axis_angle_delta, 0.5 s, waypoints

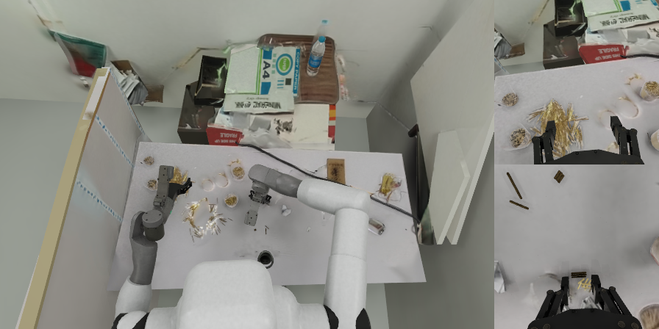R 426 -92 26, 0 0 -100, 32 95 0, 29. L 469 215 198, 80 -14 -59, -16 -99 1, 72. Camera 74 -16 1253, 39 -2 -92, -4 -100 1

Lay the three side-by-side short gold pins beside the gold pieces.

right position: 0.0 0.0 -1.6; rotation: -0.47 0.72 -0.50 0.1; gripper: 2.9
